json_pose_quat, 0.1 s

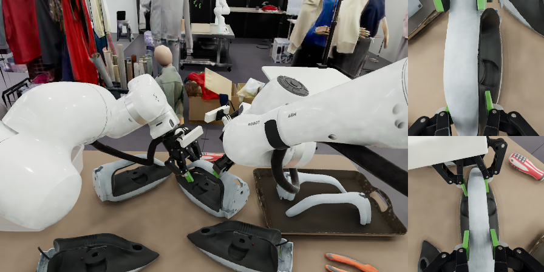R 548 -99 137, 35 32 -88, 72 -69 3, 34. L 621 -23 60, -28 -52 -81, -78 61 -12, 46. Camera -87 -20 625, 86 -3 -51, -1 -100 4
{"right": {"position": [0.548, -0.099, 0.137], "rotation": [0.080, -0.891, -0.383, -0.230], "gripper": 0.034}, "left": {"position": [0.621, -0.023, 0.060], "rotation": [0.250, 0.400, -0.863, 0.183], "gripper": 0.046}}

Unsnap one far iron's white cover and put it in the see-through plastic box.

{"right": {"position": [0.546, -0.100, 0.146], "rotation": [0.080, -0.891, -0.384, -0.229], "gripper": 0.001}, "left": {"position": [0.622, -0.023, 0.048], "rotation": [0.247, 0.399, -0.864, 0.181], "gripper": 0.045}}
